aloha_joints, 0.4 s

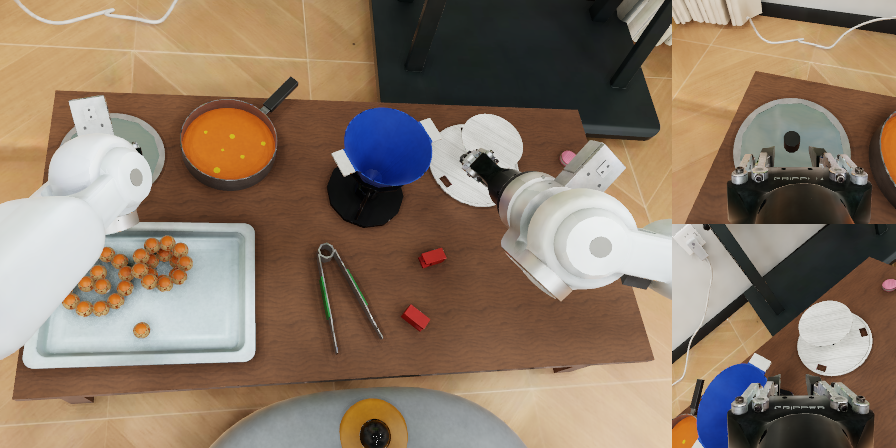R joints -3 44 -59 115 120 30 72, 533 -155 419, 69 -8 -72, -51 -77 -39, 30. L joints 20 -41 39 -74 -97 21 -40, 637 369 264, 59 16 -79, 24 -97 -1, 43. Camera 158 198 1068, 39 -20 -90, -10 -98 18
[0.351, -0.720, 0.684, -1.294, -1.697, 0.362, -0.690, 0.42, -0.054, 0.770, -1.033, 2.004, 2.087, 0.531, 1.249, 0.30]

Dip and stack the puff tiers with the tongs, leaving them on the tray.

[0.301, -0.645, 0.713, -1.444, -1.673, 0.535, -0.704, 0.42, -0.121, 0.728, -1.151, 1.985, 1.805, 0.525, 1.201, 0.39]
